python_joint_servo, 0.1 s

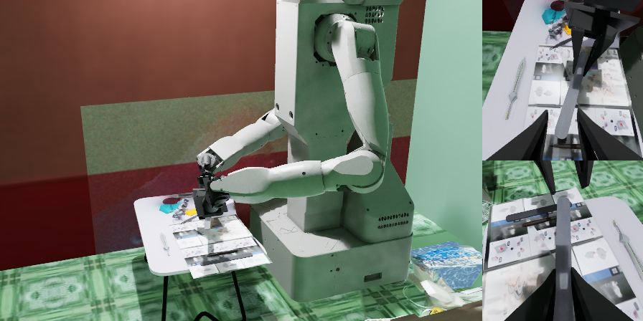R joints 2 -18 29 92 14 -19 48, 440 34 86, 20 74 -64, 96 -27 -1, 18. L joints 10 40 -35 -92 -1 12 62, 472 127 136, 1 -71 -71, -100 -3 1, 36. Camera 894 1714 926, -31 -89 -34, -94 33 0
right.servo_j([0.041, -0.320, 0.502, 1.606, 0.246, -0.335, 0.842])
right.gripper.move(0.018)
left.servo_j([0.179, 0.692, -0.605, -1.603, -0.011, 0.205, 1.078])
left.gripper.move(0.036)

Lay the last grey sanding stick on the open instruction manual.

right.servo_j([-0.036, -0.331, 0.545, 1.569, 0.257, -0.321, 0.910])
right.gripper.move(0.012)
left.servo_j([0.193, 0.687, -0.613, -1.593, -0.015, 0.195, 1.087])
left.gripper.move(0.037)
